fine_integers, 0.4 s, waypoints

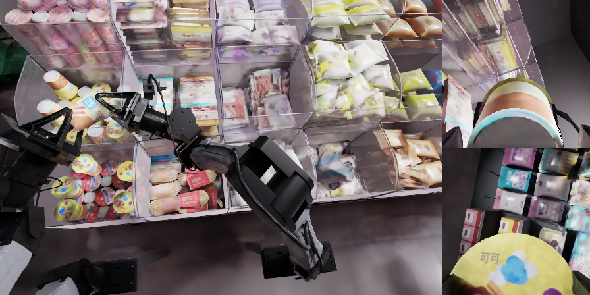R 377 187 310, 29 90 34, 23 28 -93, 66. L 330 248 320, 88 -47 5, -18 -26 95, 69. Camera 83 -38 705, 39 -7 -92, -8 -100 4
37669,18716,30970,-12316,1112,-3886,6581,33012,24753,31968,15154,6116,11037,6929

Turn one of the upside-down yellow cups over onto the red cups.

38463,17406,30136,-12741,574,-4118,5195,32321,27810,32859,15713,6347,10964,6962
